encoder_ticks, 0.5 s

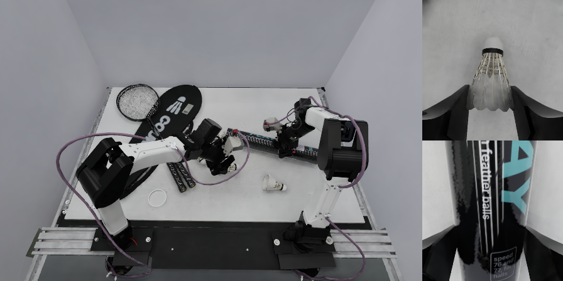R joints -7 112 75 -48 -26 -77, 367 -296 29, 11 42 -90, 97 -25 1, 68. L joints -47 102 65 -14 21 19, 260 -43 82, 15 -68 -72, -97 -25 3, 49. Camera -163 -7 854, 57 1 -82, 1 -100 -1
1968,3327,2906,1499,1754,1167,68,1512,3204,2791,1890,2291,2266,49

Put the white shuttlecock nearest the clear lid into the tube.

1968,3327,2906,1499,1754,1167,40,1677,3281,3004,1617,2445,2598,38
